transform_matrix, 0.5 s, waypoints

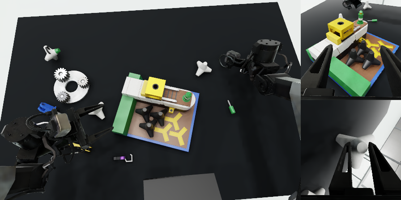R 591 -389 51, 73 -39 -55, 57 -9 82, 21. L 346 161 179, 37 -92 -9, -93 -37 -3, 63. Camera 230 41 677, 30 -2 -95, -7 -100 0
right matrix: 0.372 0.568 0.734 0.591 0.915 -0.093 -0.392 -0.389 -0.155 0.818 -0.554 0.051; gripper: 0.021
left matrix: 0.008 -0.928 0.372 0.346 -0.099 -0.371 -0.923 0.161 0.995 -0.029 -0.095 0.179; gripper: 0.063

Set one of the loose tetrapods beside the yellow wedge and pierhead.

right matrix: 0.393 0.560 0.730 0.591 0.913 -0.143 -0.382 -0.375 -0.110 0.816 -0.567 0.154; gripper: 0.000
left matrix: 0.007 -0.928 0.372 0.346 -0.099 -0.371 -0.923 0.161 0.995 -0.030 -0.094 0.179
